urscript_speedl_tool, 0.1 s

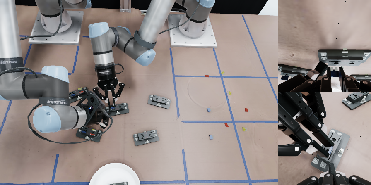R -88 778 341, 47 78 42, 66 0 -75, 0. L -70 755 375, 17 72 -67, 97 0 24, 16. Camera 798, 5 86 50, 100 -6 0

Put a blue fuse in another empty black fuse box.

speedl(in_tool([0.000, 0.000, 0.000, 0.00, 0.00, 0.00]), a=5) # right
rq_move(254) # right
speedl(in_tool([0.004, 0.000, 0.004, 0.00, 0.00, 0.00]), a=5) # left
rq_move(254) # left
